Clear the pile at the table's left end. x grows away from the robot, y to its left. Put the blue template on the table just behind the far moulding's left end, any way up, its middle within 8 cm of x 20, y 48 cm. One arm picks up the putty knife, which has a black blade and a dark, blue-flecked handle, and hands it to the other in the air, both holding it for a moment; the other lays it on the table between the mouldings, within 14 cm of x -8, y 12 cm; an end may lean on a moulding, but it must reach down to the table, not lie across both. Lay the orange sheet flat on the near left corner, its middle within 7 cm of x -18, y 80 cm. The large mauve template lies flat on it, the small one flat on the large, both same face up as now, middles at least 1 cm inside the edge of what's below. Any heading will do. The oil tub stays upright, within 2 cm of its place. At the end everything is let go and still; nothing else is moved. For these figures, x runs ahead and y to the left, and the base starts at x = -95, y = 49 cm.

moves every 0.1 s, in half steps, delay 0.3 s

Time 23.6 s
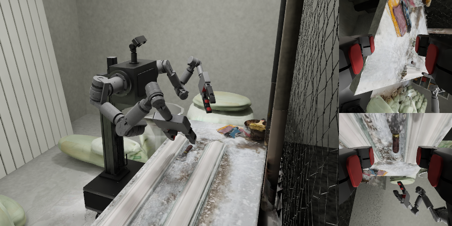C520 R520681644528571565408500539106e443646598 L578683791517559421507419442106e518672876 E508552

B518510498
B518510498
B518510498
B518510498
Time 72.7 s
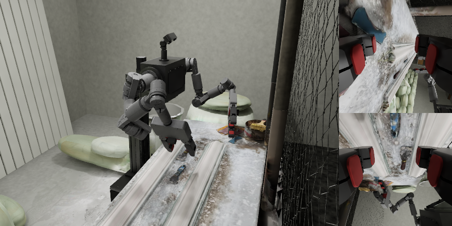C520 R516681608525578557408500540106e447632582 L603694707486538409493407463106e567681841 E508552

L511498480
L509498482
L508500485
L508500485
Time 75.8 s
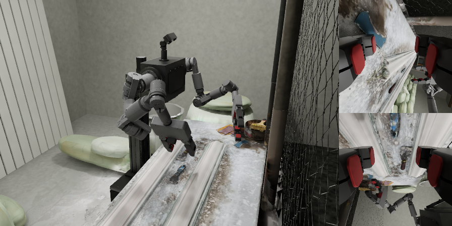C520 R516681608525578557408500540106e447632582 L613693695495538408495408462106e568680832 E508552

L509502481500492500500
L507500481500492500500
L507500483500494500500
L507500483500494500500
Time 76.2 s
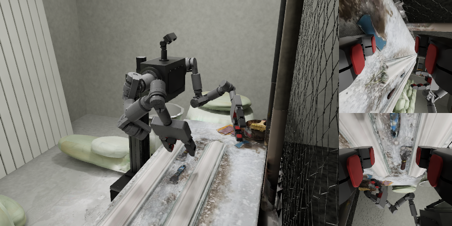C520 R516681608525578557408500540106e447632582 L614693692501538407496408462106e564682830 E508552

L505498484500494500500
L504500486500494500500
L505500488e500500506
L505500490500496500500e505500511
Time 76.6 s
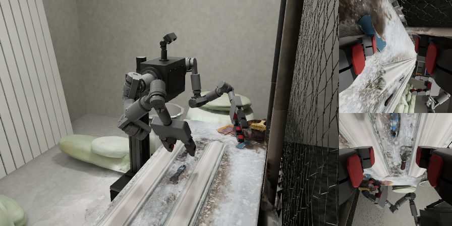C520 R516681608525578557408500540106e447632582 L616693689505538408498408462106e561683828 E508552

L505498490500494500500
L503500491
L504500492500496500500
L502500493e505500509
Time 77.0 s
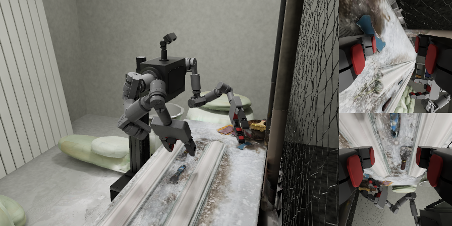C520 R516681608525578557408500540106e447632582 L617693687508538408499408462106e561683827 E508552

L503500495e511498515
L503500495500498500500
L502500493
L504500492500496500500
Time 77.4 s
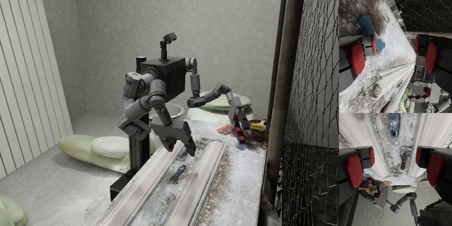C520 R516681608525578557408500540106e447632582 L617693685510538408500407462106e560683827 E508552

L502498493
L502500493500496500500e507498510
L502500493e510498513
L503500495
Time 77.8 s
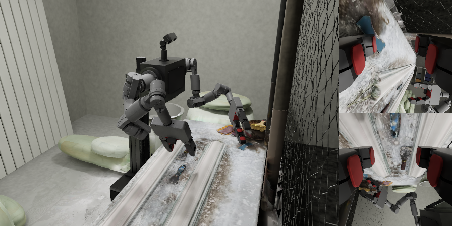C520 R516681608525578557408500540106e447632582 L618693684512538408500407462106e560683827 E508552

L502498493500496500500
L503500495
Le509498508
Le512496511
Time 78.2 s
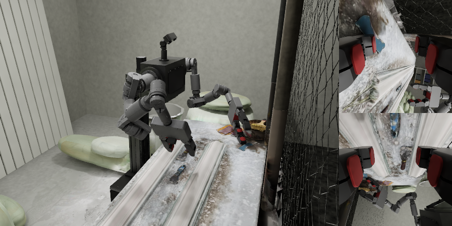C520 R516681608525578557408500540106e447632582 L619693682514538408501407462106e561683828 E508552

hold
hold
hold
L507498508501496502500
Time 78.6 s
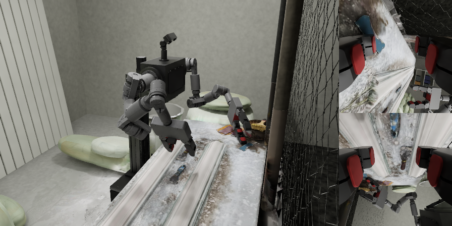C520 R516681608525578557408500540106e447632582 L618693682515537408501407462106e560683828 E508552

L514494519501492502500
L511498515
L512498513500494500500
L516496518498492501500e497502516
L513498515e503500518
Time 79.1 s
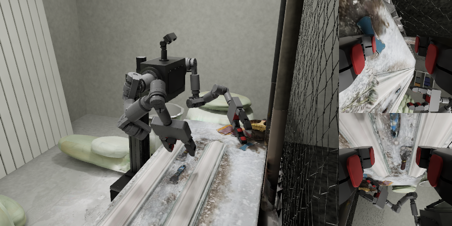C520 R516681608525578557408500540106e447632582 L620693684517538409503408462106e559684829 E508552

L508504504500496500500
L506506494
L513504488
L514502483
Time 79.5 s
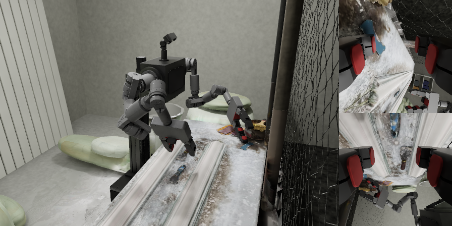C520 R516681608525578557408500540106e447632582 L623693687521537410505407463106e558685830 E508552

L512500484
L508498485
L508498485e521492502
L508498485e525490505
